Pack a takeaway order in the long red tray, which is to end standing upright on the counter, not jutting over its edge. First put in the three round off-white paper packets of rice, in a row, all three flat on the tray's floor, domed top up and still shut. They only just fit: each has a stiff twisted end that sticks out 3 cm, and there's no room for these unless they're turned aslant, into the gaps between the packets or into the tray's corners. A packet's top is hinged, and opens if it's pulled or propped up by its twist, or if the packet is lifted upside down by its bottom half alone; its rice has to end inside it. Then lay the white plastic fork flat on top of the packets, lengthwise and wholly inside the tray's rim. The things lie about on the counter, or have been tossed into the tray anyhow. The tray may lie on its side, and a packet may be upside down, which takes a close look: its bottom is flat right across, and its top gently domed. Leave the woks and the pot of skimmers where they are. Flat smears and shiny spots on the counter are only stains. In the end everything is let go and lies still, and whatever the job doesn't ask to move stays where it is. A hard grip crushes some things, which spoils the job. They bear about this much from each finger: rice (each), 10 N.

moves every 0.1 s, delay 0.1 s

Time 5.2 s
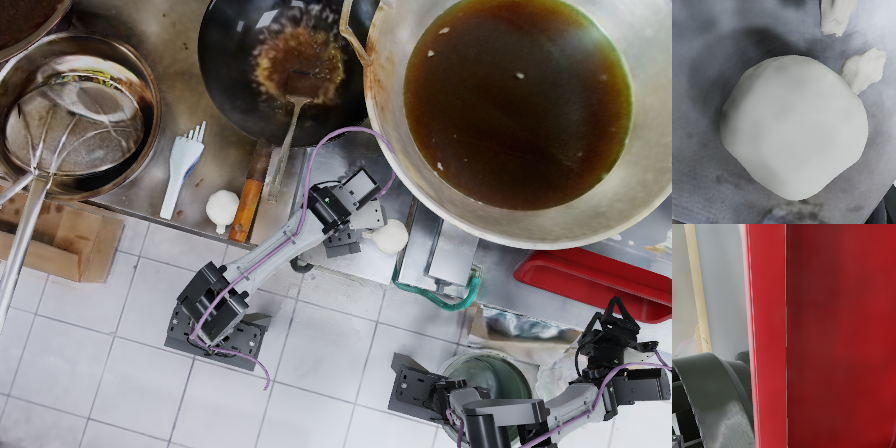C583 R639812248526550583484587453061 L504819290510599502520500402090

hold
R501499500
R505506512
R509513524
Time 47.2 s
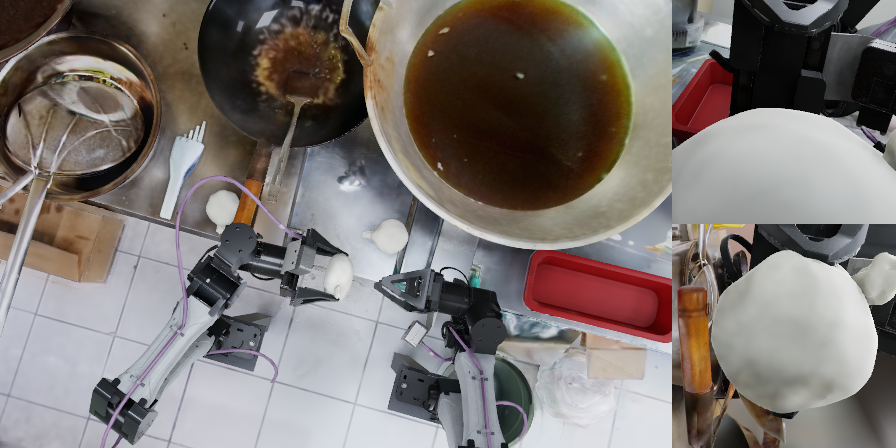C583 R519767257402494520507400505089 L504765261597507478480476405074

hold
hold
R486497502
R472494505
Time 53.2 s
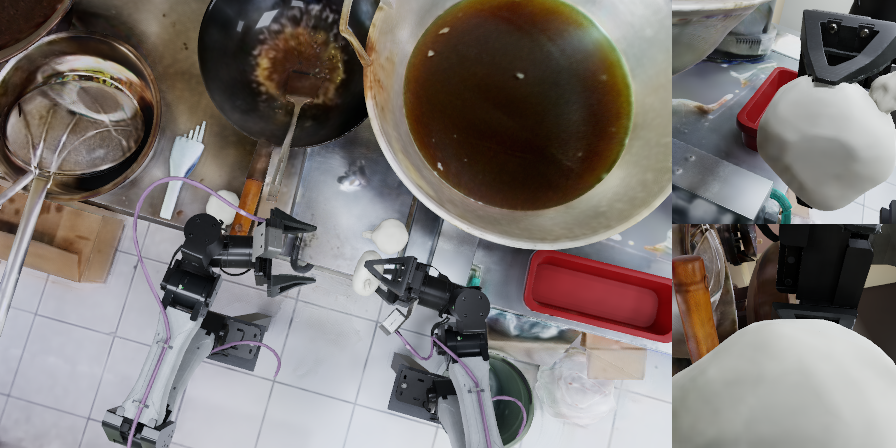C583 R514769264406499535509402520074 L491760273599510504506472404088

R529532515472516503500 L480490530488475505500
R529532513472516503500 L479493530487476505500
R530531512473517504500 L478497531485476504500
R530531510474517504500 L477499531485476504500
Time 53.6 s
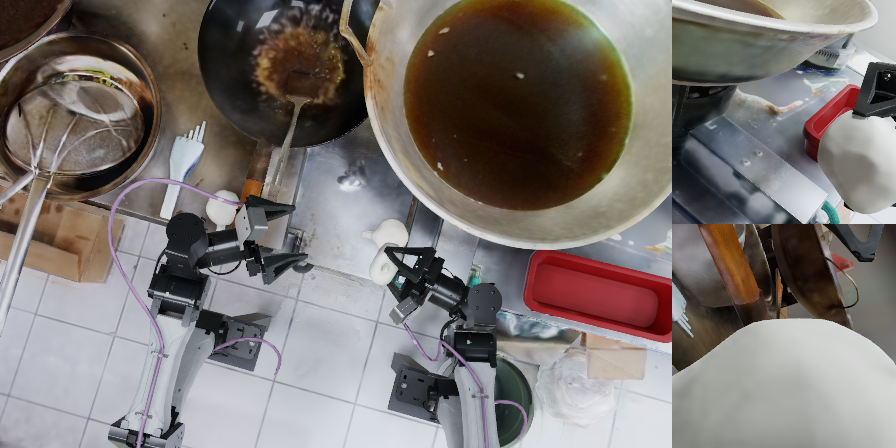C583 R523776269414507550516410540074 L484757282595516527531463413089

R531531508474517505500 L476501530484476503500
R531531507474517505500 L475501529484476503500
R531531505474517505500 L474503528484477503500
R531530504475517506500 L473505526483478502500
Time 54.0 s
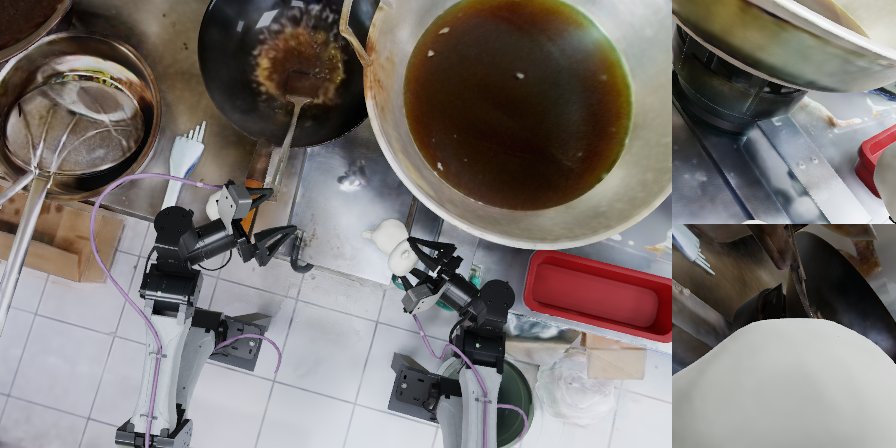C583 R532782273423515562527419553074 L478758291587524544550452428089

R531527503476517506500 L473508523482479502500
R532524502478518506500 L474511521481479501500
R532522501478518506500 L475513518481480501500
R533519500479518506500 L475515517480480501500
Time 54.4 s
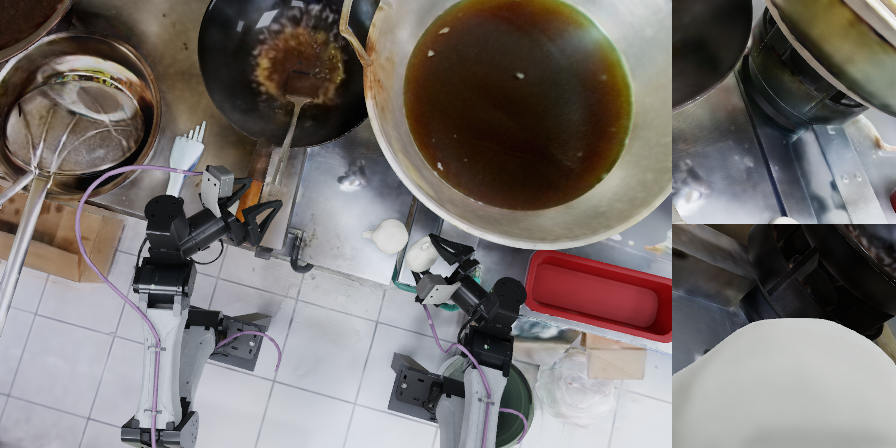C583 R543792274437529572543436564074 L469763300573536558566441454089

R533517499480518506500 L474516515480480501500
R533517498480518506500 L474517514480481501500
R533519497480518507500 L474519512480481501500
R533519495479519507500 L474520511480481502500
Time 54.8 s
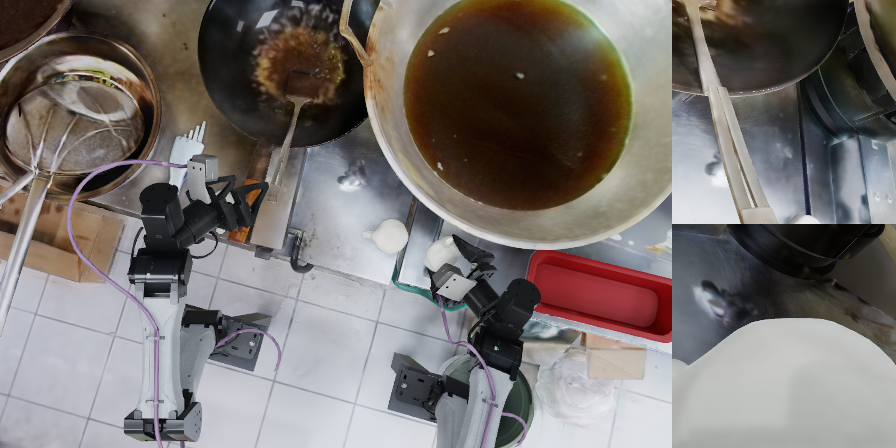C583 R554797274450540577559450564074 L461770305561550562573434481089

R533518494480519507500 L475521510479482502500
R533517492480519507500 L475522509479482502500
R533517491480519507500 L475523507479482502500
R533517490480519508500 L475525505479482503500
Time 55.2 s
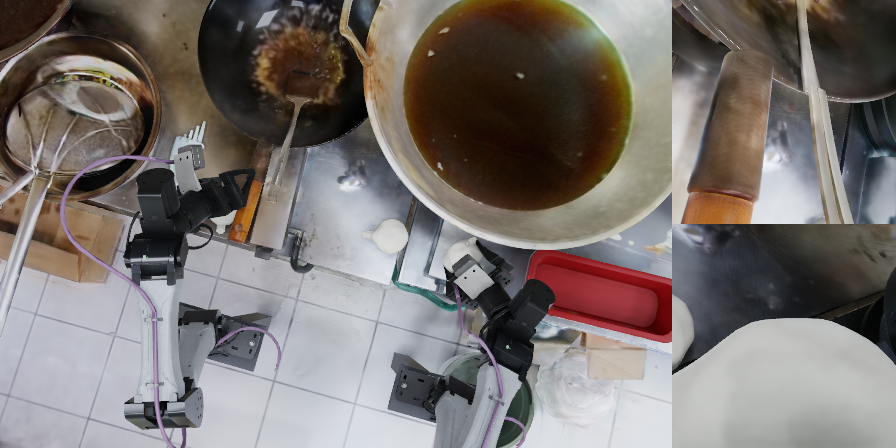C583 R564802273463552577572463559074 L454777309550562560575434506089

R532516488481519508500 L475525503479482504500
R532516487481519508500 L475526503479482505500
R532514486481519507500 L476528501478483506500
R533513485481519507500 L476530499477484506500
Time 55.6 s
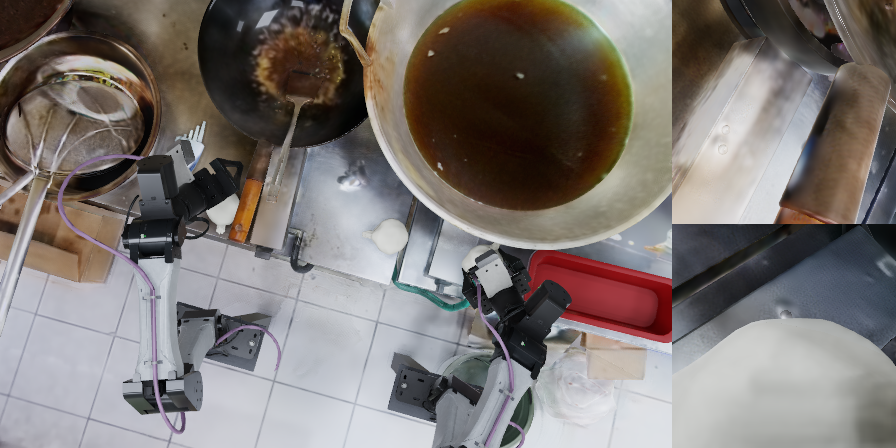C583 R576808270477566572586479546074 L446787311537578551573442536089

R534512485482520507500 L477532497477485508500
R534511484482520507500 L478533495477486509500
R535510484482520508500 L480533493477488511500
R536508484482520508500 L482533491476490512500
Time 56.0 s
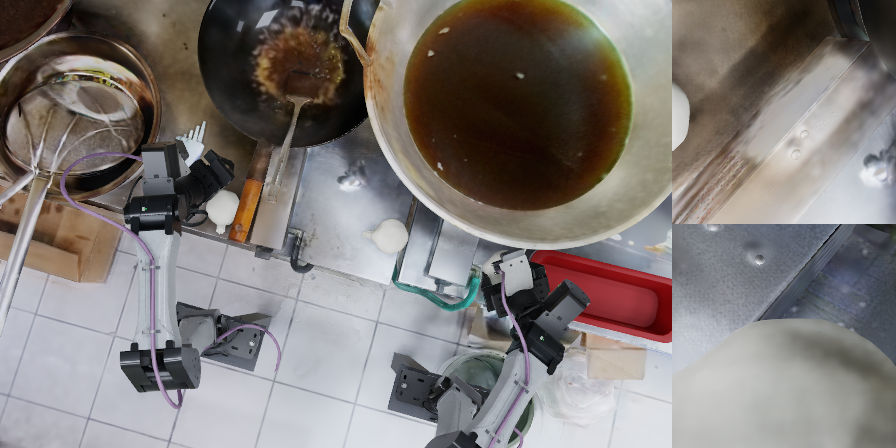C583 R587811267488576564594488532074 L441797311526589537571456555089

R537507485482521507500 L486534488476493514500
R537506485482521507500 L490534485476497515500
R539505486482521507500 L495534482476501517500
R541504486482522507500 L497532481477504517500
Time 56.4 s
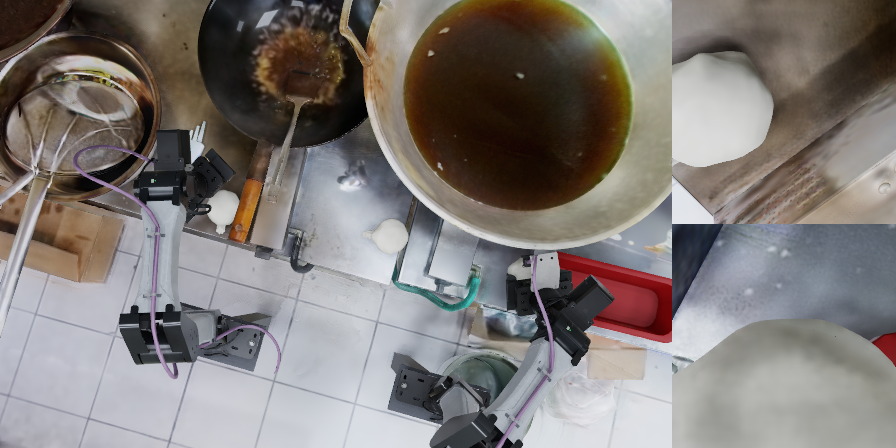C583 R602812264498586550599496510074 L437811309512598514571482568089

R539505486483521506500 L498520485483504513500
R533506486484519506500 L496508489489502509500
R526507486486516506500 L495498492495501506500
R514506488490511505500 L497496494496500504500
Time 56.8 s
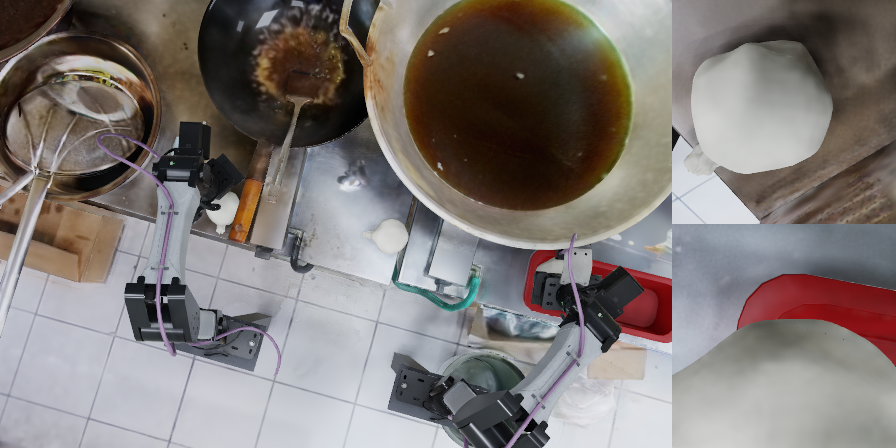C583 R615813262505593537600498491074 L437817307503600503574496567089

R511506489492509505500 L499497493496501503500
R509506491493508505500 L499497493496501502500
R512505493494508505500 L500498494497501502500
R511506493494507504500 L500499495
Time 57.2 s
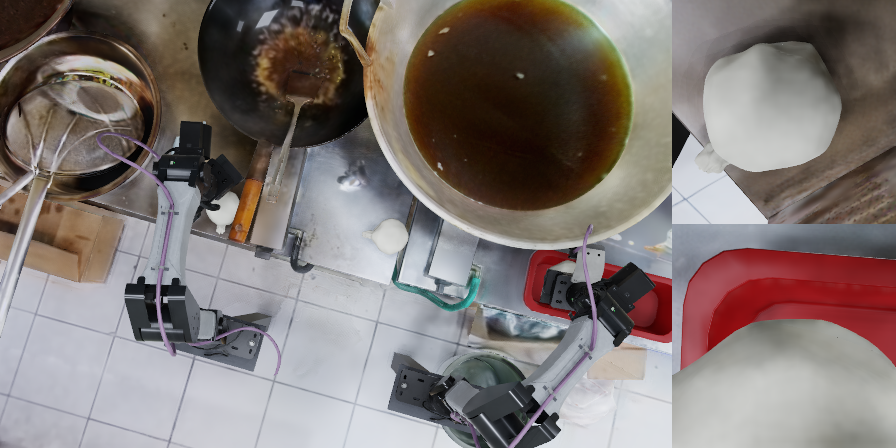C583 R620814261507595531598498482074 L436816306501600501574499567089

R508505493495506504500 L500500497
R507504494495505504500
R507504494495505504500
R507504494495505504500
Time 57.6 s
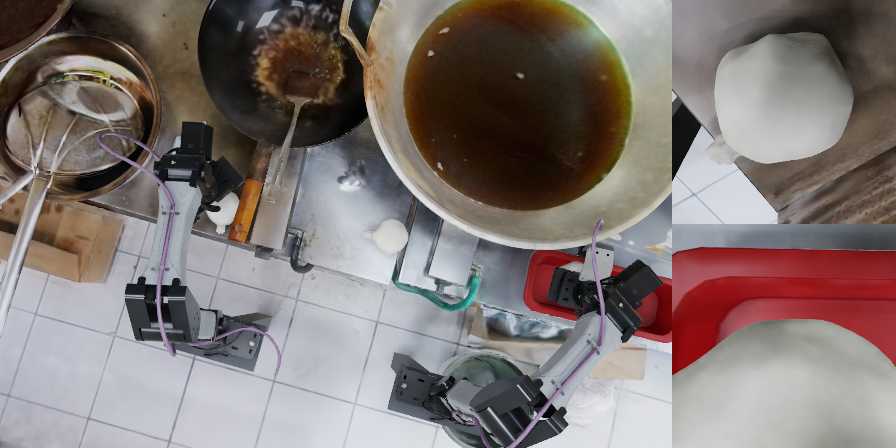C583 R623814260508596527597498477074 L437816305500600499575500566089

R505505494496504505500
R502504494497503504500
R499504495498502504500
R497503495498501504500
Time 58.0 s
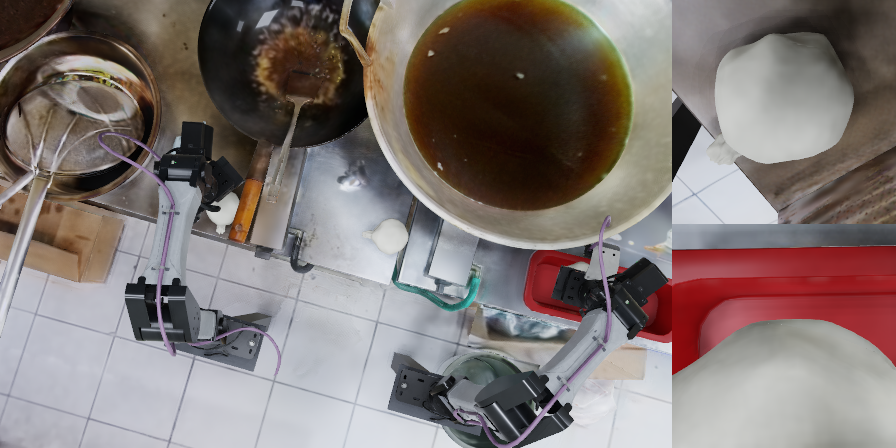C583 R625815260509596525597497475074 L437816305500600499575500566089

R497503496498501504500
R497503496498501504500
R498503497499501504500
R499502498
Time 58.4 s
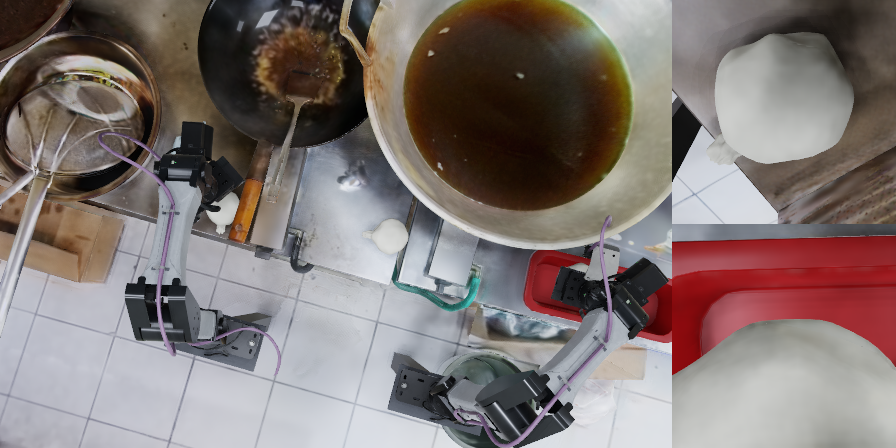C583 R625815259508597523596499474074 L437816305500600499575500566089

hold
R498500501
R498499502
R499500502
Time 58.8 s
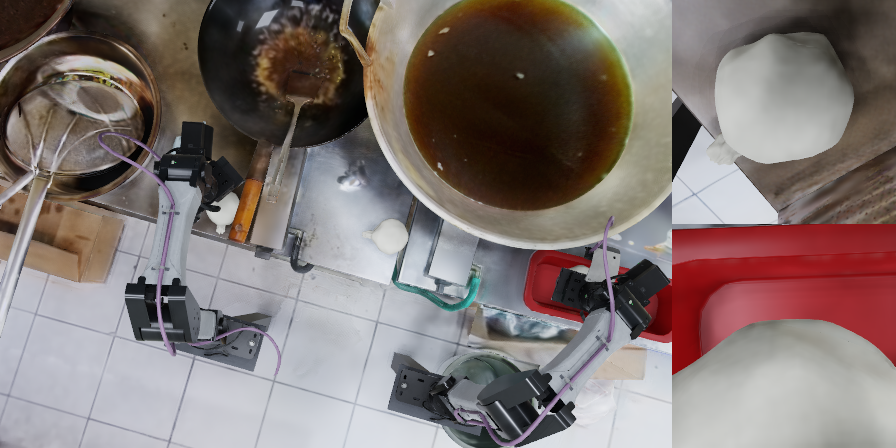C583 R625816258506597522596500473074 L437816305500600499575500566089

R499500502
hold
hold
hold
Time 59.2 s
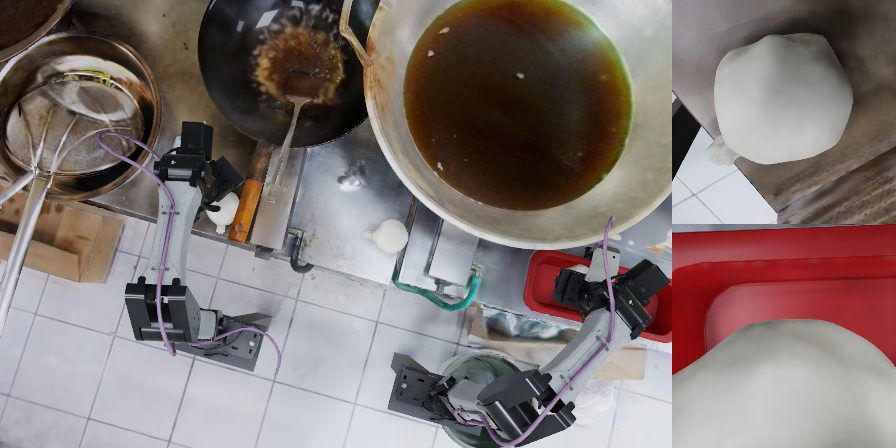C583 R625815259506597523596501473074 L437816305500600499575500566089

hold
R502509499493500501500
R503518498486500504500
R504529496480501505500
R501535492477501505500
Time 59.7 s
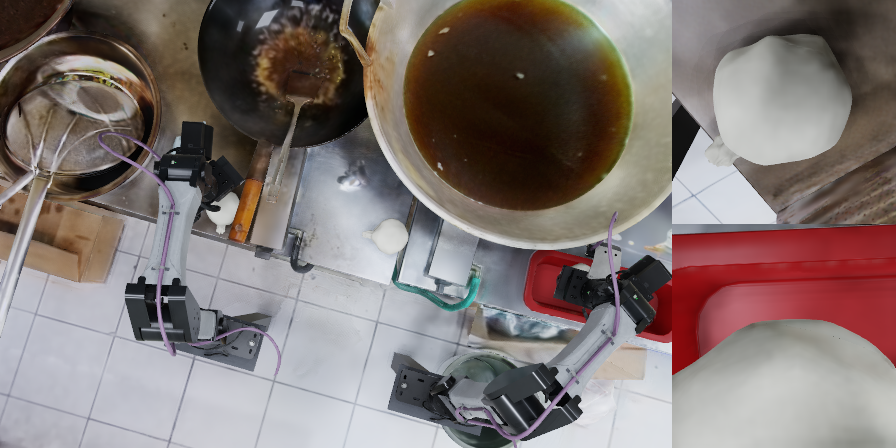C583 R627820260502599516596502473074 L437816305500600500575500566089

R497535490482501503500
R497531489488501501500
R498525491493501499500
R498525492495500499500
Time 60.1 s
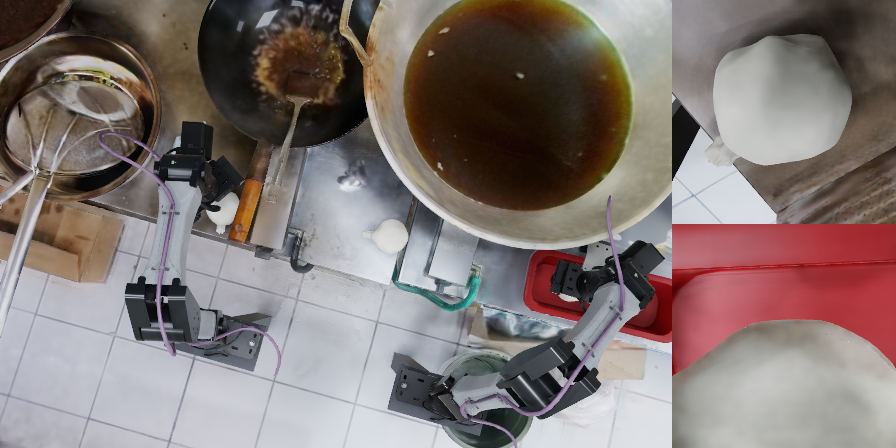C583 R626828259498600505596503472074 L437816305500600500575500566089

R499525494495500499500
R499525495496500499500
R499524495496500499500
R498522495496499499500
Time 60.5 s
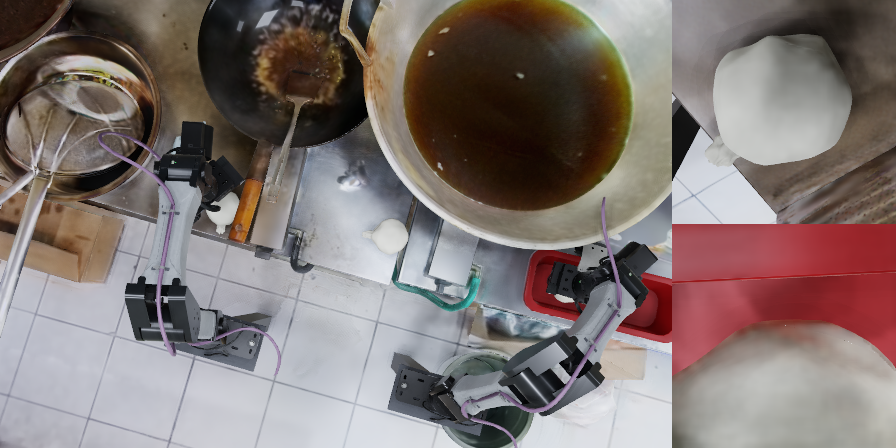C583 R626835259498600504596503471074 L437816305500600500575500566089

R498519495496499499500
R498514494496499499500
R497513494496499499500
R497514494496499499500
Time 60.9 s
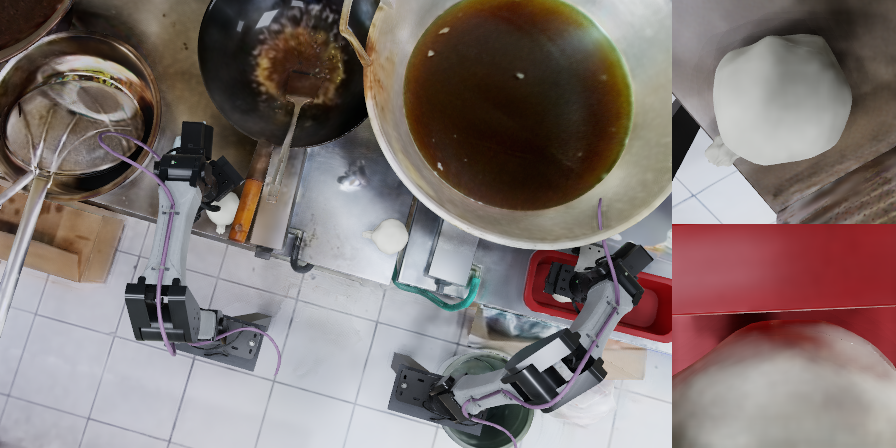C583 R627838259498600504596503471074 L437816305500600500575500566089

R496516494496499499500
R496517494496499499500
R496514494497499499500
R497511495497499499500
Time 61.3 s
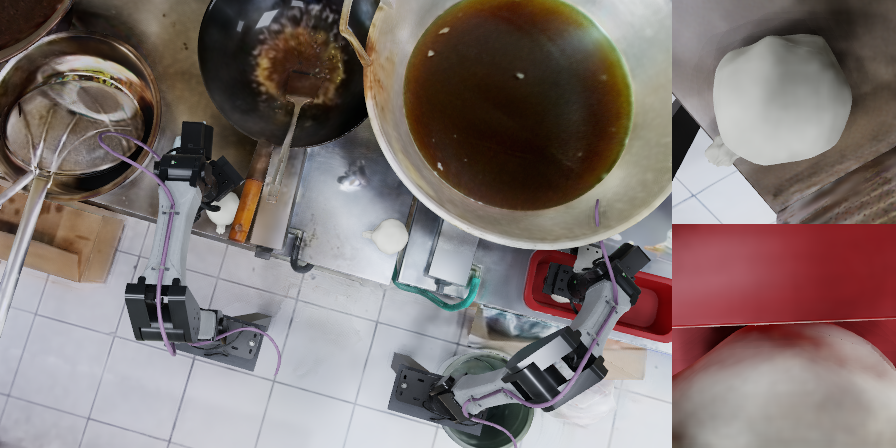C583 R627841259499600503596502471074 L437816305500600500575500566089

R497508495496499499500
R497507495496499500514
R496507495496499500506
R496506495496499500500
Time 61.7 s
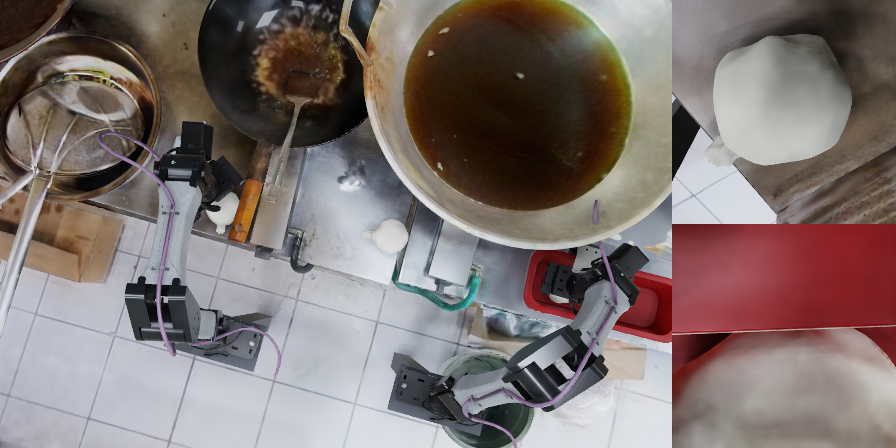C583 R627842259499600503596502471084 L437816305500600500575500566089

R496506495497499500500
R496505495
R497504495
R499502498
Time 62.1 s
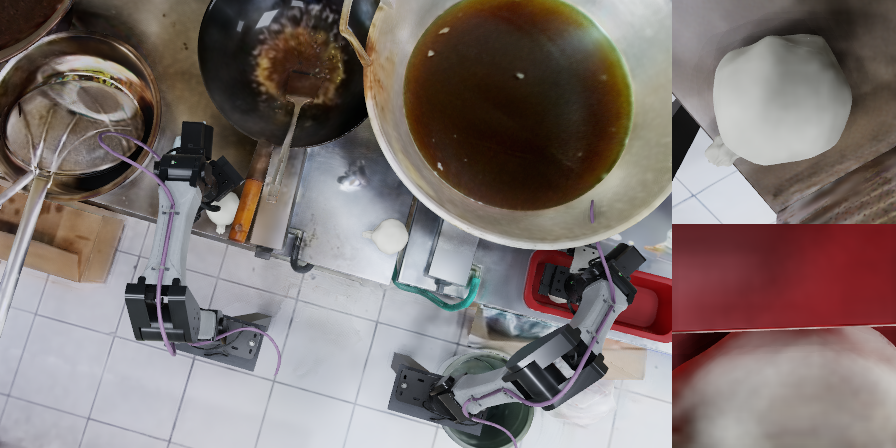C583 R626843258499600501596501472080 L437816305500600500575500566089

hold
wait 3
R500492500
R499485500
R500478500
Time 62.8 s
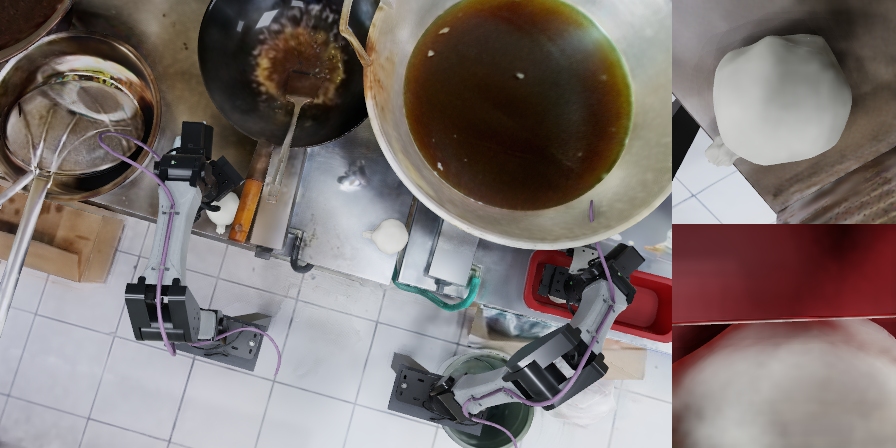C583 R626843257499600500596501472080 L437816305500600500575500566089

R500471501
R502465502
R501461501
R501450501
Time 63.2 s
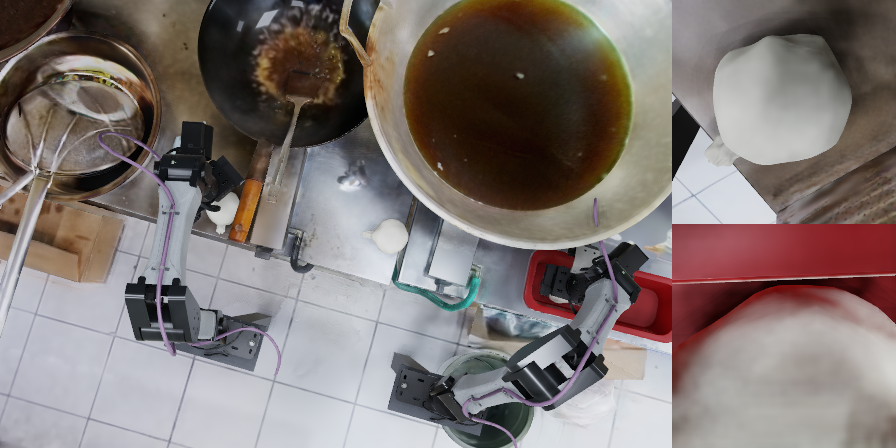C583 R626839257497600499596502472080 L437816305500600500575500566089

R500441501
R495437498504506497500
R488438494506511496500
R476443489508518497510
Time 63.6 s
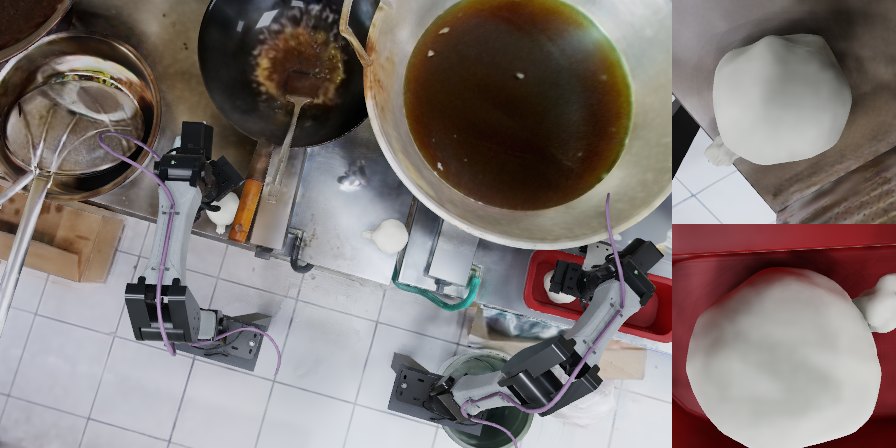C583 R626825258500600502595500469080 L437816305500600500575500566089

R470447488510522496510
R457452488510524497506
R446455489511525497500
R445463493510521498500
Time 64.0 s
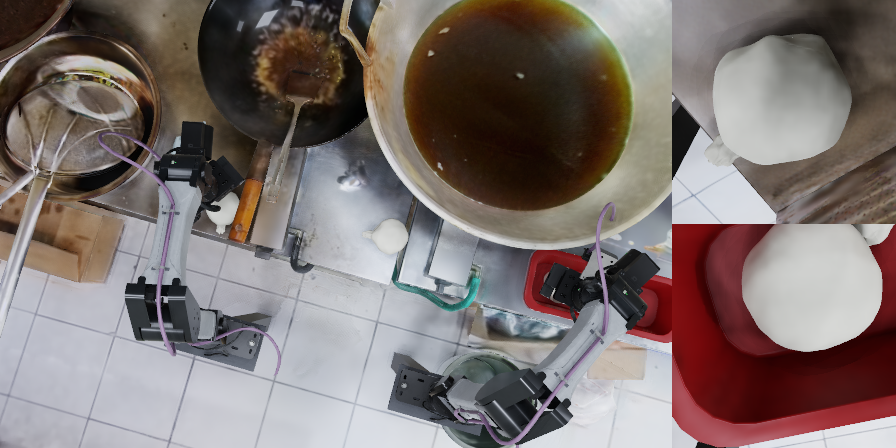C583 R616810254508599509587497451089 L437816305500600500575500566089

R448471494509518499500
R454478494507516500500
R467486495504513501500
R467488495504511500500
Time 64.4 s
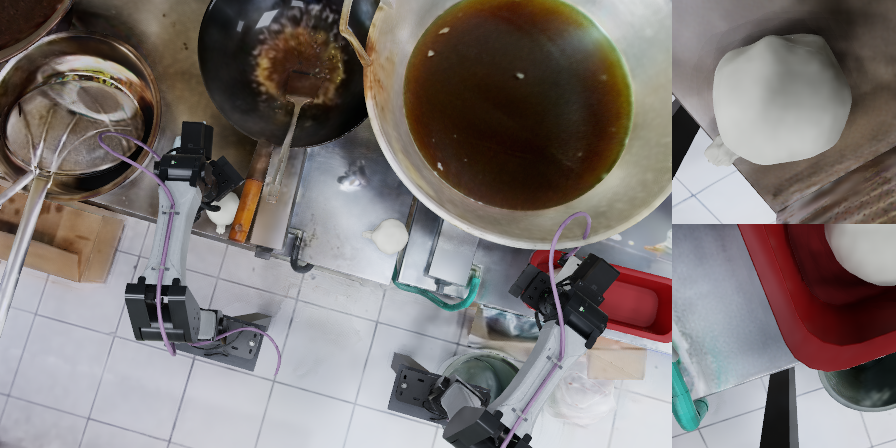C583 R600803254510598515581501441089 L437816305500600500575500566089

R465490495504509500500
R458490493504507499500
R469489494503507499500
R470491495503506499500
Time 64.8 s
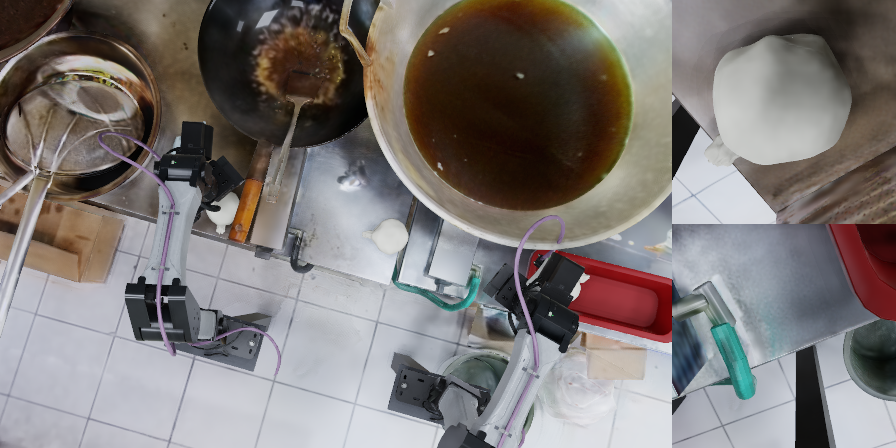C583 R587802253510598517580503440089 L437816305500600500575500566089

R468495496502506500500
R459496496502503500500
R470494495502504499500
R472495498502504499500
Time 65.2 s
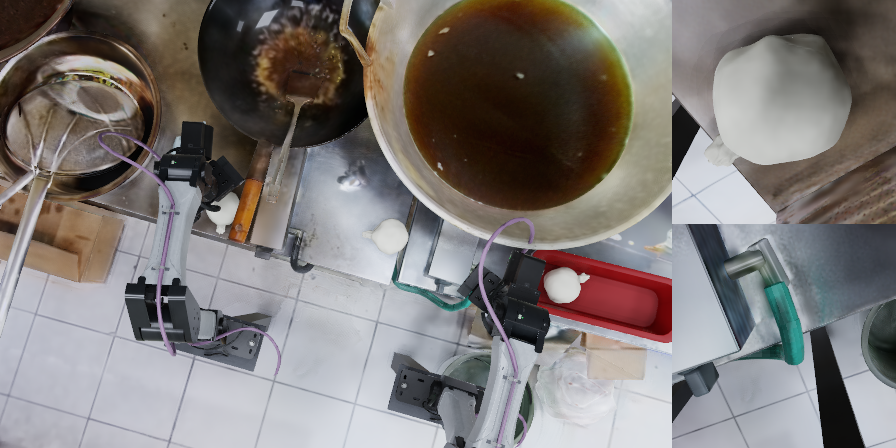C583 R576802254508598517581503441089 L437816305500600500575500566089

R471498501502503499500
R463500503501501499500
R473499502
R475500506501504499500
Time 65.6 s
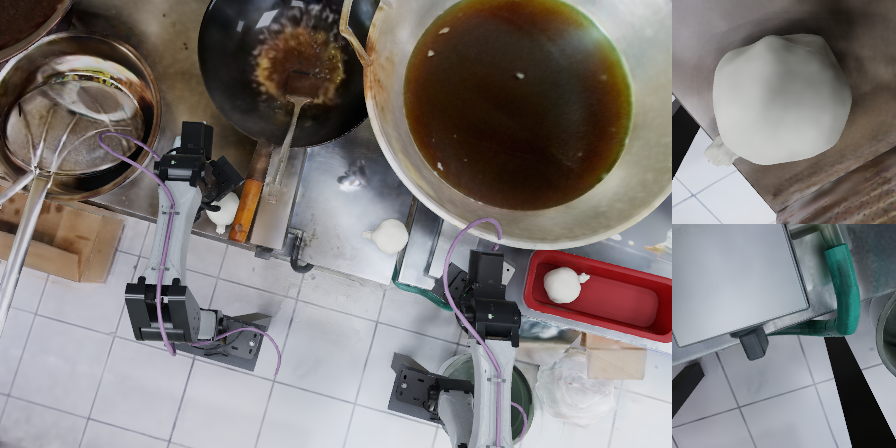C583 R562803255507598517583504445089 L437816305500600500575500566089

R474503510500504498500
R467505515500502498500
R476501515502502498500
R479498522505505498500
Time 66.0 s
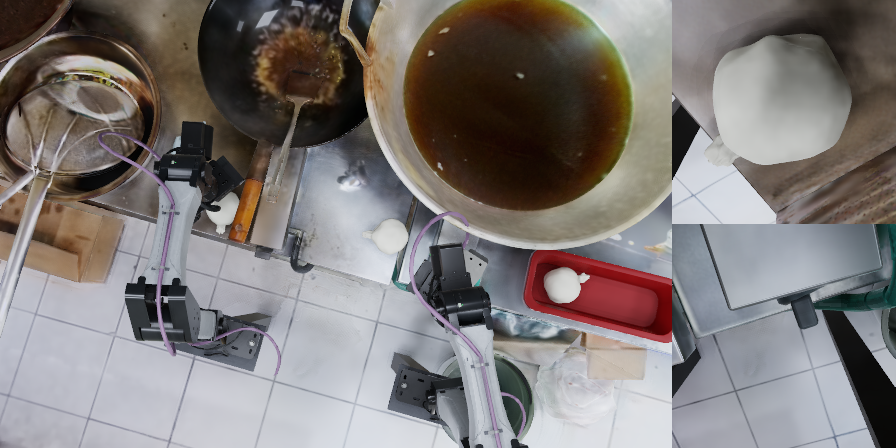C583 R552807256508599511585499447089 L437816305500600500575500566089

R478497528506506497500
R471500533506505497500
R478499528505505498500
R482500530506508498500
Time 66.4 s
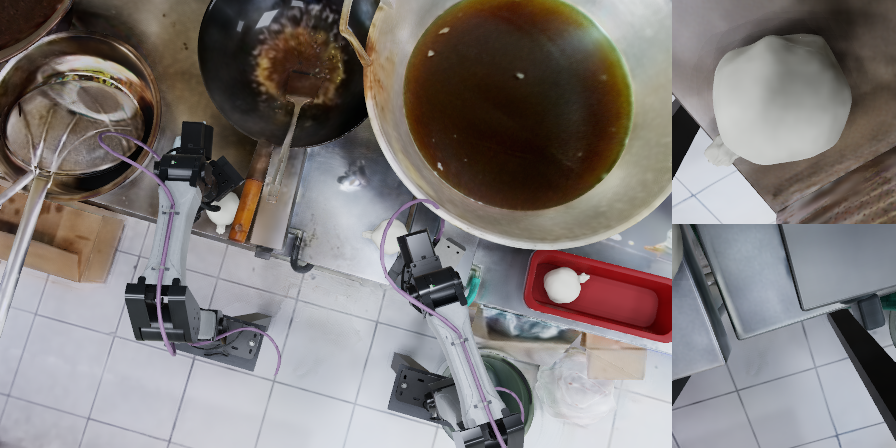C583 R543810262510599509584496447089 L437816305500600500575500566089

R482500534507510498500
R478503538507510498500
R482502532507509498500
R487500529507509499500
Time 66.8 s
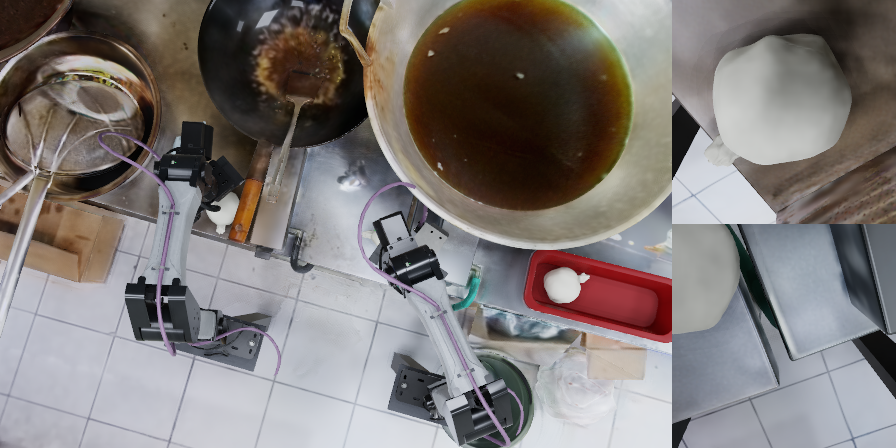C583 R536814270513599509581495441089 L437816305500600500575500566089

R491497527507509500500
R492497528507509500500
R493497525506508500500
R494497521506507499500
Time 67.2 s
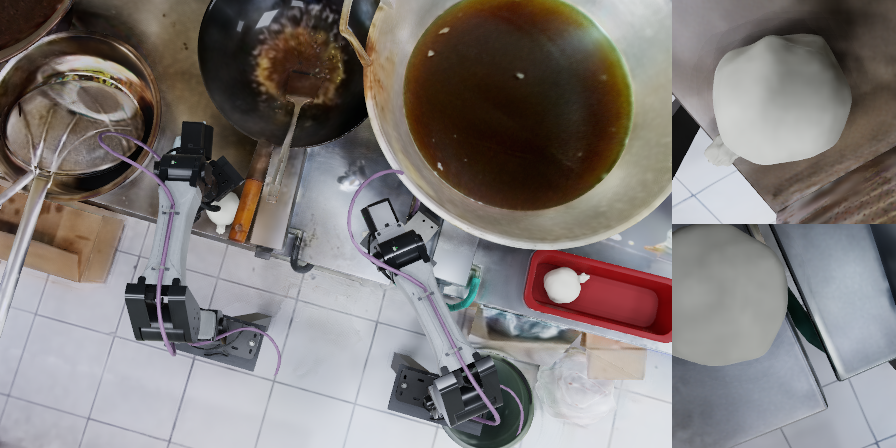C583 R533816276513599510577496436089 L437816305500600500575500566089

R496495518506505499500
R497494516506505499500
R497494516505504499500
R497494516505504499500
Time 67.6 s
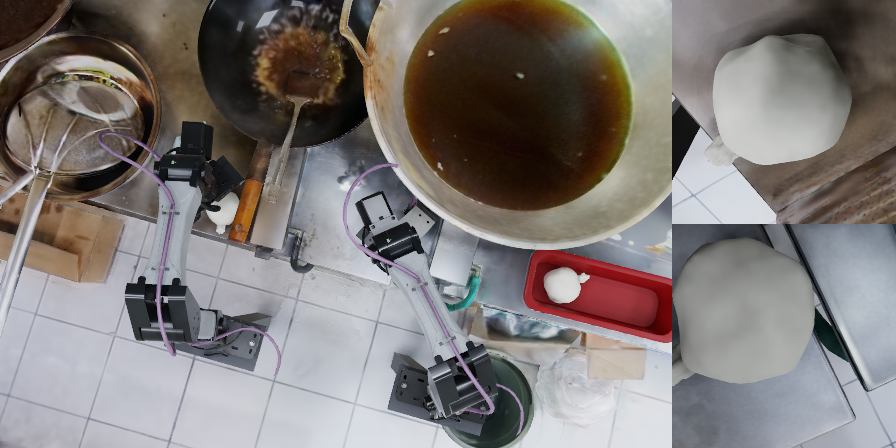C583 R531818279514598510574497433089 L437816305500600500575500566089

R497495516505504499500
R498494513505504499500
R500493511505503499500
R501492509504502500500
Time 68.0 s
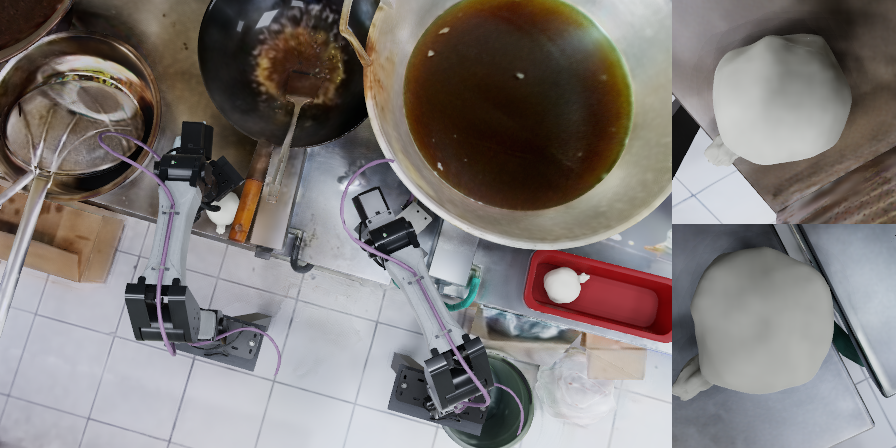C583 R530819281514598511572497431089 L437816305500600500575500566089

R501491508504502499500
R501491508504501499500
R501492508504501499500
R502494506503501499500
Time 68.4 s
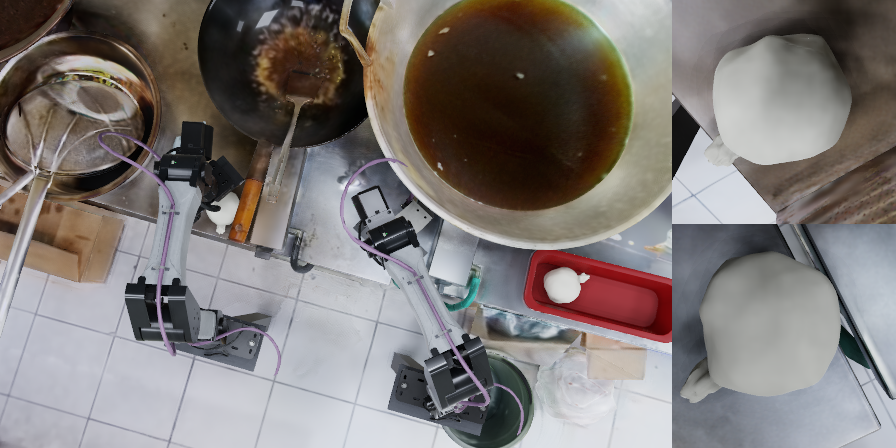C583 R530818282514598512572498431089 L437816305500600500575500566089

R502496503
R501497502
R501498501
hold
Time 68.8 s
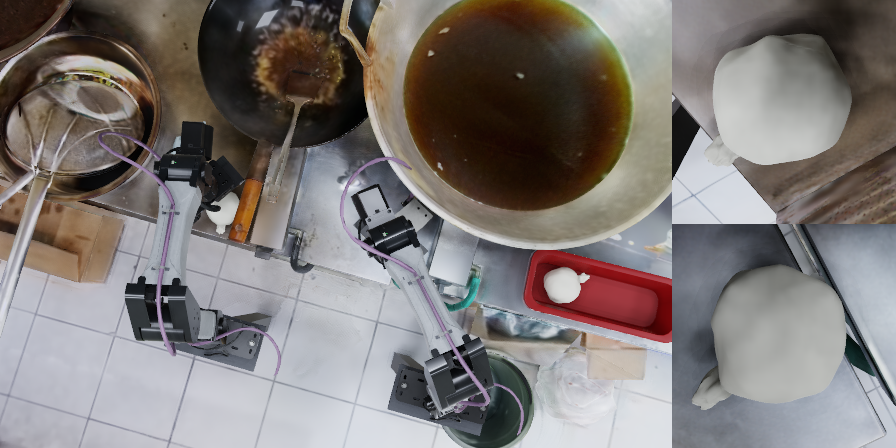C583 R530817284515598514571499430089 L437816305500600500575500566089

hold
hold
R499515500500497500500 L501512498500499500500
R498530500500494500500 L501525496500497500500
R498538499500493500500 L501530495500497500500
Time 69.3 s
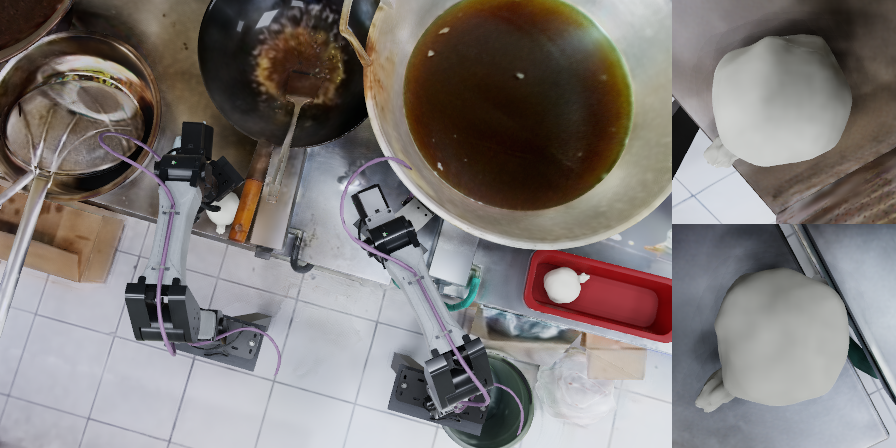C583 R530819284515598515572500430089 L437819304500600498575501567089

R499543502500494500500 L502532499
R500544508501495501500 L502532506503498500500
R500537509501496501500 L502527507503499500500
R502535508501497501500 L502528507503499500500
